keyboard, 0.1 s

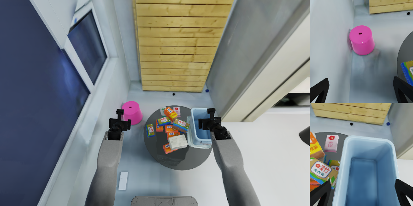R 344 735 435, 6 62 78, 99 -11 1, 89. L -235 741 434, -8 63 78, 99 15 -1, 89. Base. Camera 1026, -1 78 62, 100 1 0

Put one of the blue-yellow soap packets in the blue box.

B 5 0 0.0
